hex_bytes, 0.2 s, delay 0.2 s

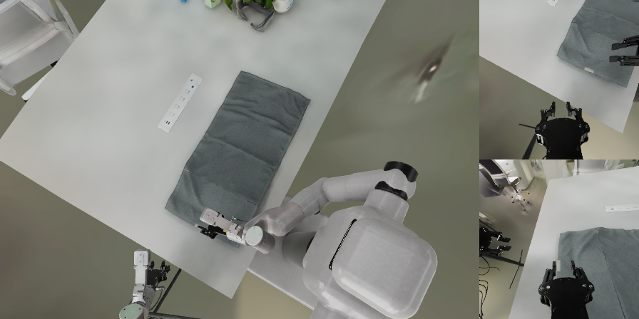R -124 1107 46, -74 63 24, 39 12 91, 39. L -286 1113 -102, -1 86 50, 100 0 2, 30. Camera 1246, 0 97 24, 100 0 0

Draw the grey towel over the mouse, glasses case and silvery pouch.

81B8377708388007FC6F180080080080080080091F
